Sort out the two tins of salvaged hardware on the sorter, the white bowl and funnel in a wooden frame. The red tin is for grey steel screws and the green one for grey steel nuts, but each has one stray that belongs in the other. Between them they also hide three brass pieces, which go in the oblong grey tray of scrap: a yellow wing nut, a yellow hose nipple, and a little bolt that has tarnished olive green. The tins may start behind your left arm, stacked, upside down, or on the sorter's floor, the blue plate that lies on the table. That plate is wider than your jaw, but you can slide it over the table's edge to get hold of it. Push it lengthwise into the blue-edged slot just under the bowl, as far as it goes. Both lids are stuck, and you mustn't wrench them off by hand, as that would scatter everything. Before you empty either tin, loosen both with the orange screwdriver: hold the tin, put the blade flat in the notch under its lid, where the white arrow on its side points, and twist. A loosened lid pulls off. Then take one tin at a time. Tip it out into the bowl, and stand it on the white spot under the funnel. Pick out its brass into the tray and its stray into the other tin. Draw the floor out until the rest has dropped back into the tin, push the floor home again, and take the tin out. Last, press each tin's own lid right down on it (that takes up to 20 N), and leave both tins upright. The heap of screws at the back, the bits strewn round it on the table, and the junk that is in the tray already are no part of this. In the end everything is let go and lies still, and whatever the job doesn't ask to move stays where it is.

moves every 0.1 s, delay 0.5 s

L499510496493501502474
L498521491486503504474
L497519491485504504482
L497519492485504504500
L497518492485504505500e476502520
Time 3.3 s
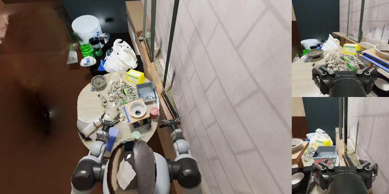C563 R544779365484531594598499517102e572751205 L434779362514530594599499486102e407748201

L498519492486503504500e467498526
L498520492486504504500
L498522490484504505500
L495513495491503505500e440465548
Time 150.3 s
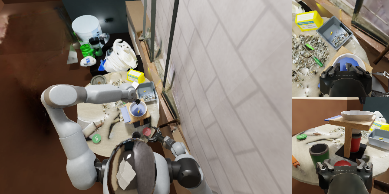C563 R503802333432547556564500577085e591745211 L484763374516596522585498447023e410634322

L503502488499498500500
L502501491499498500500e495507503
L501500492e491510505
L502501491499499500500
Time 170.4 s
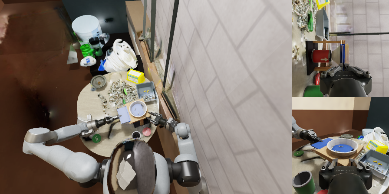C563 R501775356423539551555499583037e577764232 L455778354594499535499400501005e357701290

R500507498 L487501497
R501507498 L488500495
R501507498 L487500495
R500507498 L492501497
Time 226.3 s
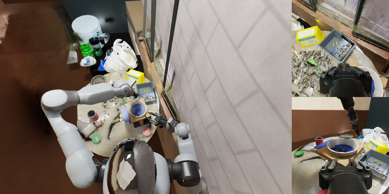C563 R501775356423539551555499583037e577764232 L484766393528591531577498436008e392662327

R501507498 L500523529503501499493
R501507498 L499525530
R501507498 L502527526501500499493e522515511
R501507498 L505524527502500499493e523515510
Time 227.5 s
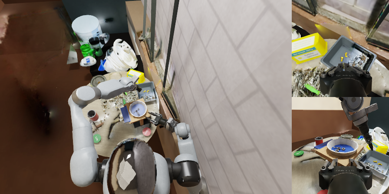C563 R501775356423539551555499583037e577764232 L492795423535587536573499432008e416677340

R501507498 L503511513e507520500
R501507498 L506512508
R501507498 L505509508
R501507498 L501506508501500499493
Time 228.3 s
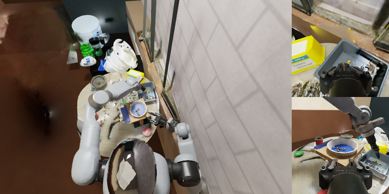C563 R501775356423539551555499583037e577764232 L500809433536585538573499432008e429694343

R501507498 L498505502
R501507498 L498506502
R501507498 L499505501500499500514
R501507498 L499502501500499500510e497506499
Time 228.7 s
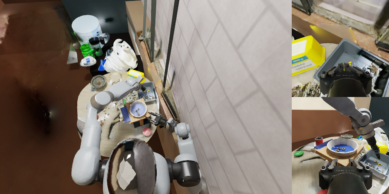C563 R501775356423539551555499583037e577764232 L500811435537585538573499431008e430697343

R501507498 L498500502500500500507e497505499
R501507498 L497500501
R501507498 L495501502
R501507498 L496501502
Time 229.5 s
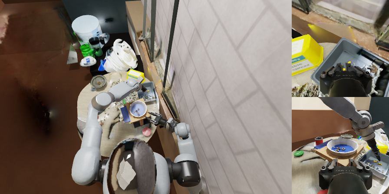C563 R501775356423539551555499583037e577764232 L501814434538585538572499431017e431700342

R501507498 L497501501
R501507498 L497501501
R501507498 L498501501
R501507498 L498501501
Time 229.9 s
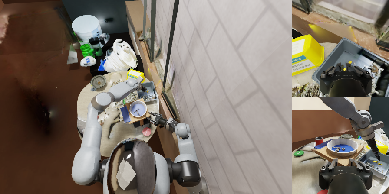C563 R501775356423539551555499583037e577764232 L501813435537585538573499431017e429698342

R501507498 L498501501
R501507498 L498501500
R501507498 L498501500
R501507498
R501507498
R501507498
R501507498 L490482492
R501507498 L482462483
R501507498 L482451480
R501507498 L488454474
R501507498 L489458471
R501507498 L486458474499500500500
R501507498 L489464473499500501500
R501507498 L492469471498500501500
R501507498 L494477469497500502500
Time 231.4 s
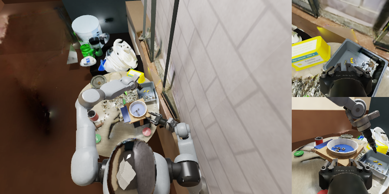C563 R501775356423539551555499583037e577764232 L492799430536585539574500432017e416686341

R501507498 L495481470497499503500
R501507498 L497483469496499503500e498469491
R501507498 L496483469496499502500e502465490
R501507498 L493484472497499503500
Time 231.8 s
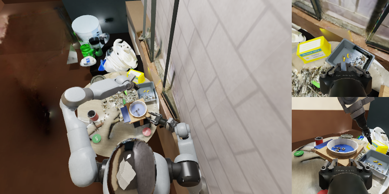C563 R501775356423539551555499583037e577764232 L486783420535586538574499433017e403673336

R501507498 L494486470497499504500
R501507498 L494486470497499504500
R501507498 L495486469496499503500e505468488
R501507498 L495488469496498503500e510465487
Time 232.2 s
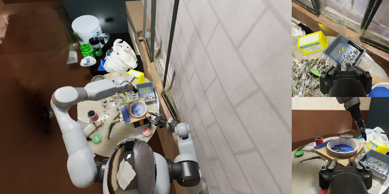C563 R501775356423539551555499583037e577764232 L484775408531589534576498435017e399663332

R501507498 L494489471497499504500
R501507498 L494493468496499504500
R501507498 L495495467496498504500e511475489
R501507498 L495497467496498504500e515473489
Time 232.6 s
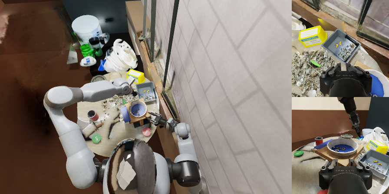C563 R501775356423539551555499583037e577764232 L481769396526592530578498437017e398653327

R501507498 L495498468496498505500
R501507498 L495500470495498504500
R501507498 L498500474496499503500
R501507498 L497500480497499503500e513485493
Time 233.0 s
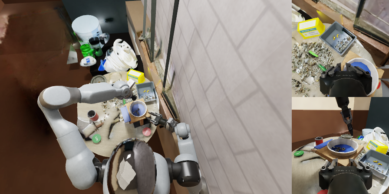C563 R501775356423539551555499583037e577764232 L479765383521594525580498440017e400643323

R501507498 L498500488e514486494
R501507498 L498500492500499502500
R501507498 L498500490499499502500
R501507498 L500500490499500501500
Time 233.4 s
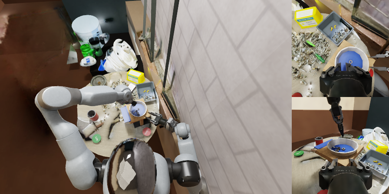C563 R501775356423539551555499583037e577764232 L478764371516597520582498443017e404635320

R501507498 L499500492499499501500
R501507498 L499500492
R501507498 L499500493499500501500
R501507498 L499500493
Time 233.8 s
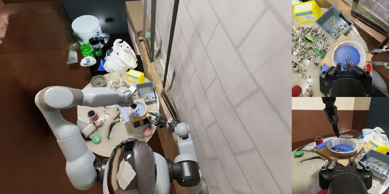C563 R501775356423539551555499583037e577764232 L478764365512598517583499445017e408630317

R501507498 L499500495499499501500
R501507498 L500500497e506496498
R501507498
R501507498
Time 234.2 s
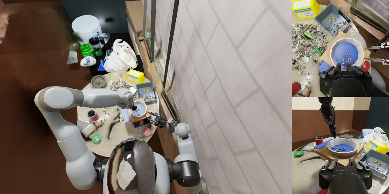C563 R501775356423539551555499583037e577764232 L477764361511598516584499445017e409629317

R501507498
R501507498
R501507498
R501507498
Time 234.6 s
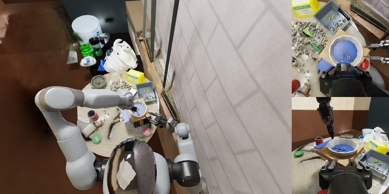C563 R501775356423539551555499583037e577764232 L477764359510599514584499446017e410628316

R501507498
R501507498
R501507498
R501507498
R501507498
R501507498
R501507498 L501511502
R501507498 L502522504
R501507498 L501525503
R501507498 L502522504
R501507498 L501519503e496520514
R501507498 L500517501e493520512
R501507498 L501509500500500500483
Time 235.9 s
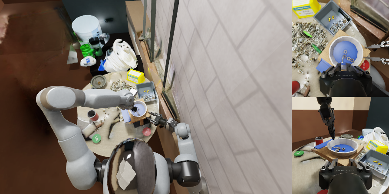C563 R501775356423539551555499583037e577764232 L478767360510598515584499446017e411629318

R501507498 L501503501500500500483
R501507498 L500501501500500500492
R501507498 L500501501500500500493
R501507498 L500483500501500500493
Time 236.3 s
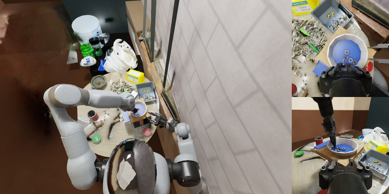C563 R501775356423539551555499583037e577764232 L478776361510599514584499446017e412636323

R501507498 L500465498
R501507498 L499463492504502497493e476484478
R501507498 L497473484506503495493e469489478
R501507498 L496481475506503495493
R501507498 L496482475507503495493
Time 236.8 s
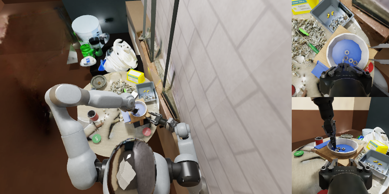C563 R501775356423539551555499583037e577764232 L478776361510599514584500446008e411637324

R501507498 L497491482503502497493
R501507498 L498499491
R501507498
R501507498
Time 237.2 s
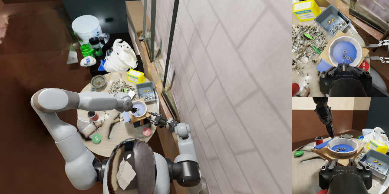C563 R501775356423539551555499583037e577764232 L477763358515597521583499444008e403631315

R501507498
R501507498
R501507498
R501507498
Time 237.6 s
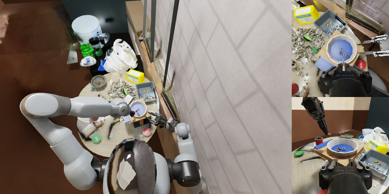C563 R501775356423539551555499583037e577764232 L477759353518595525582499443008e396629309

R501507498
R501507498
R501507498
R501507498
R501507498
R501507498 L487504501500501501493
R501507498 L474508503499502501493
R501507498 L469510503498502501493
R501507498 L469510504499502501493
R501507498 L469509504499502501493
R501507498 L469509504499503501493e490497487
R501507498 L470508506e496492488
R501507498 L468508508500502501493
R501507498 L468508507499502501493
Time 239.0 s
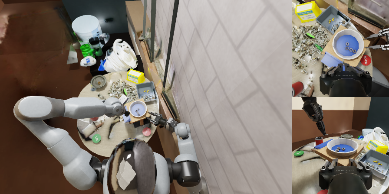C563 R501775356423539551555499583037e577764232 L468762353518596523580499440008e390632307

R501507498 L468508507499502501493e497496491
R501507498 L469508507500502501493e503491493
R501507498 L467508508500502502493
R501507498 L468508507499502501493
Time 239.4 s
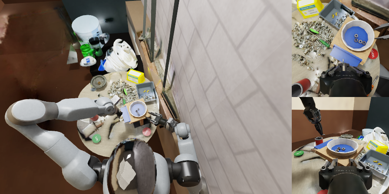C563 R501775356423539551555499583037e577764232 L455766354518596521577500436008e385632302

R501507498 L468508508500502501493e504494497
R501507498 L468508508500502501493e511489500
R501507498 L467508508500502502493
R501507498 L466508509500502501493
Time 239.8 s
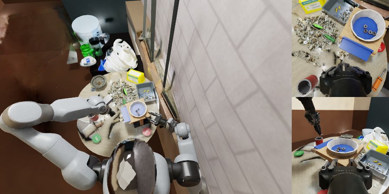C563 R501775356423539551555499583037e577764232 L441771356517597518574500432008e382632299

R501507498 L468508508500502500493
R501507498 L468508508500502501493e498503501
R501507498 L469508508499502501493e498504502
R501507498 L467509508499502502493
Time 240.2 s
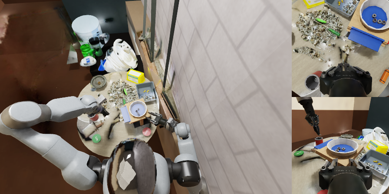C563 R501775356423539551555499583037e577764232 L430774357517597516571499429008e382631297

R501507498 L467509509500502501493
R501507498 L468509507500502501493
R501507498 L467508508500502501493e483515495
R501507498 L481504506e483514493
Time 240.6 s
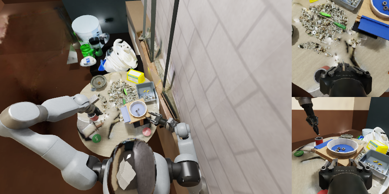C563 R501775356423539551555499583037e577764232 L415779358516598514568499426008e379633297

R501507498 L484504506500501500493
R501507498 L483504506
R501507498 L479505506500501501493e488512495
R501507498 L488502504e487512493
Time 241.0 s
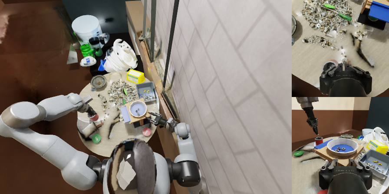C563 R501775356423539551555499583037e577764232 L402783360515598512564499423008e377636297

R501507498 L493501505
R501507498 L491501505
R501507498 L490502504501501500493
R501507498 L491502503e492508496
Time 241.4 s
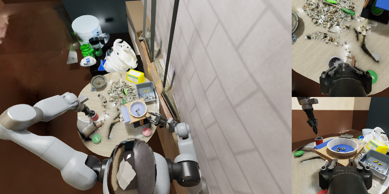C563 R501775356423539551555499583037e577764232 L394785361515598510562499422008e373640296

R501507498 L493502503e491510495
R501507498 L494501503500501500493
R501507498 L493500504
R501507498 L494501504
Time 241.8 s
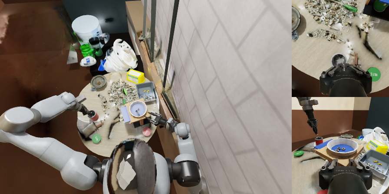C563 R501775356423539551555499583037e577764232 L390786362515598510562499421008e369644294

R501507498 L497500503e495506497
R501507498 L499499502e495505496
R501507498 L501499502
R501507498 L500499503
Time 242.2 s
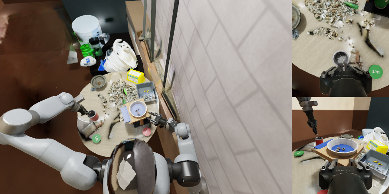C563 R501775356423539551555499583037e577764232 L387787362514598510561499421008e367646293

R501507498 L500499502
R501507498 L500499502
R501507498 L500499502
R501507498 L500499502
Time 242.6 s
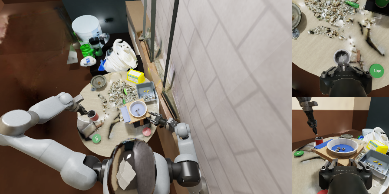C563 R501775356423539551555499583037e577764232 L385788362514598510560499420008e366648292

R501507498 L500499502
R501507498 L500499502
R501507498
R501507498
R501507498
R501507498
R501507498 L504510504
R501507498 L508521507
R501507498 L508527504
R501507498 L506526504
R501507498 L505527504
R501507498 L504527504
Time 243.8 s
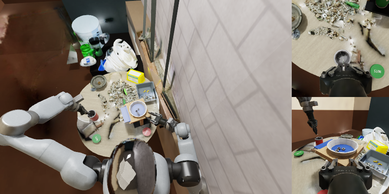C563 R501775356423539551555499583037e577764232 L385787362514598510560499420008e366648292

R501507498 L504525502
R501507498 L503523502
R501507498 L503515502
R501507498 L501508501
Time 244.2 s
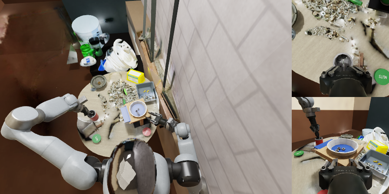C563 R501775356423539551555499583037e577764232 L388799365514598510561499421008e367654300

R501507498 L501503502500500500514
R501507498 L501501501500500500507
R501507498 Le497503498
R501507498
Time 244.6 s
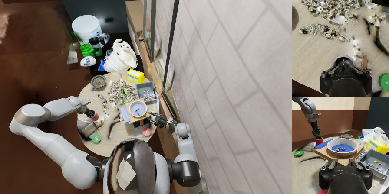C563 R501775356423539551555499583037e577764232 L390808366514598510561499420008e369660305

R501507498 L501501498
R501507498 L501501497
R501507498 L498481496
R501507498 L495460494
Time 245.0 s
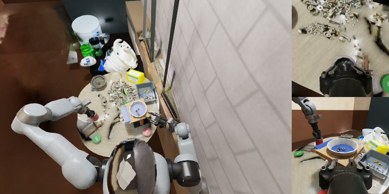C563 R501775356423539551555499583037e577764232 L390810367514598510561500420015e369661307

R501507498 L495450495
R501507498 L496452493
R501507498 L499473494
R501507498 L502493497
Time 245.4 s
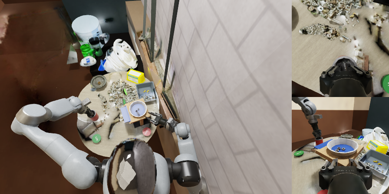C563 R501775356423539551555499583037e577764232 L389808367514598510561500421015e368660305

R501507498 L502503494
R501507498 L501502497
R501507498 L501502497
R501507498 L501501497
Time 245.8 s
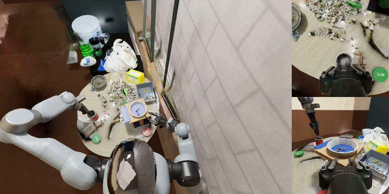C563 R501775356423539551555499583037e577764232 L387790366514598511561500421015e366651295

R501507498 L501501497
R501507498 L501501497
R501507498 L501501498
R501507498 L501501498
R501507498 L501501498
R501507498
R501507498
R501507498
R501507498
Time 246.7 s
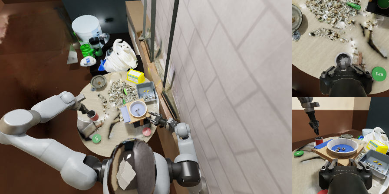C563 R501775356423539551555499583037e577764232 L387789365514598511561500420015e365651294

R501507498
R501507498 L510498498497496493509
R501507498 L520497496494493487509
R501507498 L521496499494491485506
R501507498 L521495500494491485500
R501507498 L520496499495491486500
R501507498 L521496500495491485500
R501507498 L521496498494491485500
R501507498 L520496499494491485500e498511504
R501507498 L521496499494491485500e498511504
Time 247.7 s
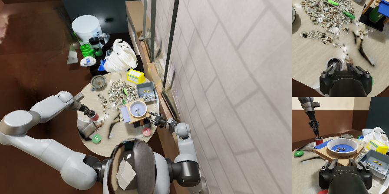C563 R501775356423539551555499583037e577764232 L396788362532595504567481428023e364654294

R501507498 L519497499494491486500
R501507498 L520496498494491485500
R501507498 L521496498494491485500
R501507498 L521497498494491485500
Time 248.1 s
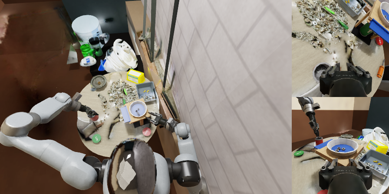C563 R501775356423539551555499583037e577764232 L407786360553585502568459440023e361660294

R501507498 L521496498494491485500
R501507498 L521497497494491486500
R501507498 L521497497494491485500
R501507498 L523496497493491485500
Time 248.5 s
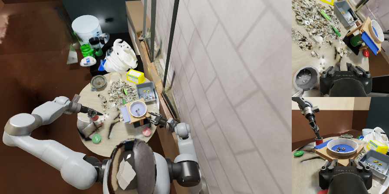C563 R501775356423539551555499583037e577764232 L417785359571571503564439453023e360666294

R501507498 L521498496493491485500
R501507498 L523496496494492485500
R501507498 L523497495494492485500
R501507498 L524496496494491484500
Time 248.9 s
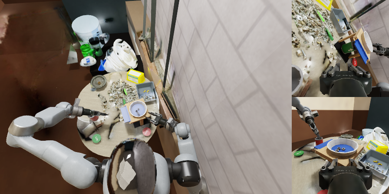C563 R501775356423539551555499583037e577764232 L426783358584553508553421468023e359672295

R501507498 L524497494493492485500
R501507498 L523497494494493486500
R501507498 L520497496495494488500e500519499
R501507498 L516498496496495491500e499517497
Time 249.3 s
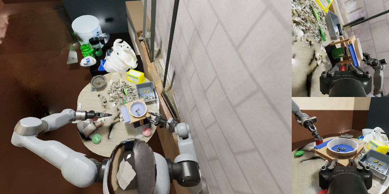C563 R501775356423539551555499583037e577764232 L436781357593534516536409482023e359680296

R501507498 L508497499498497495500
R501507498 L507498499498498496500
R501507498 L508498500498497495500
R501507498 L510499498498498495500
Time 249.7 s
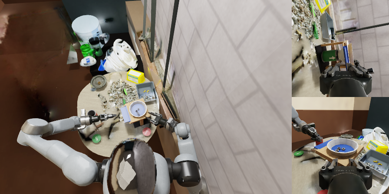C563 R501775356423539551555499583037e577764232 L445779355595515526517402493023e359687298

R501507498 L509498498499498495500
R501507498 L509498499499497495500e499511497
R501507498 L509499498498497495500e499512495
R501507498 L505499500498498496500
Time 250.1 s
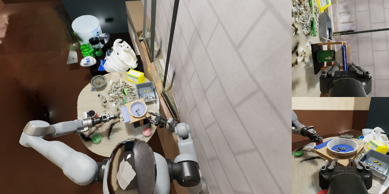C563 R501775356423539551555499583037e577764232 L449779355595508531509400498023e359691298

R501507498 L502499501
R501507498
R501507498
R501507498
